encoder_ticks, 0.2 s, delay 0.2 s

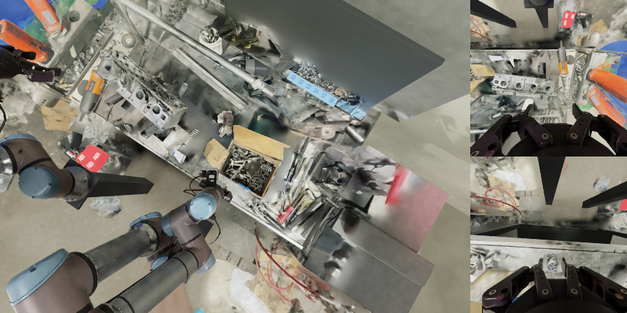R joints 63 -105 157 -154 -82 -29, 334 -260 30, 25 2 -97, -7 100 0, 43. L joints 72 -127 113 -104 -81 -15, 371 339 421, 51 -1 -86, 1 100 -1, 88. Camera 362 -325 1170, 10 7 -99, 54 -84 0
2766,859,3829,293,1110,1714,43,2867,598,3329,869,1122,1877,88

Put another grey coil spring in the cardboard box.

2761,851,3836,295,1112,1710,43,2867,598,3329,869,1122,1877,88
